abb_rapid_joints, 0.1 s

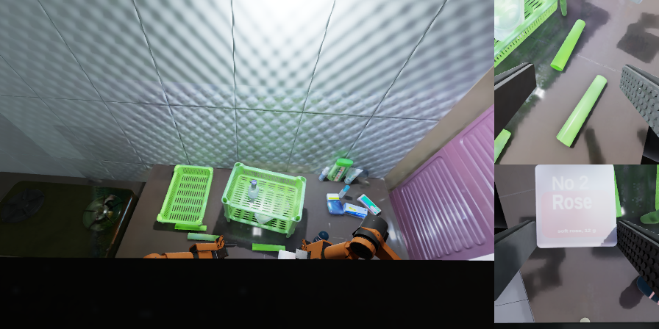R joints 108 -64 -130 -110 41 89 -27, 216 -168 131, 9 29 -95, 96 -29 0, 68. L joints -67 -80 146 -118 1 56 20, 238 29 136, 22 -64 -74, -94 -33 0, 71. Torso joints 197. Base. Camera 57 -1 944, 59 0 -81, 0 -100 0
T_ROB_R: MoveAbsJ [108.1,-63.7,-129.5,-109.9,41.0,89.5,-27.0], vmax, fine, tool0;
T_ROB_R: g_MoveTo 67.5;
T_ROB_L: MoveAbsJ [-67.0,-80.4,146.4,-117.9,0.7,56.4,20.2], vmax, fine, tool0;
T_ROB_L: g_MoveTo 71.1;
Set_torso [197.0];
Set_base [0.0,0.0,0.0];

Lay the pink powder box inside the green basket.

T_ROB_R: MoveAbsJ [113.2,-67.2,-132.8,-105.3,42.7,91.2,-33.0], vmax, fine, tool0;
T_ROB_R: g_MoveTo 61.4;
T_ROB_L: g_MoveTo 72.6;
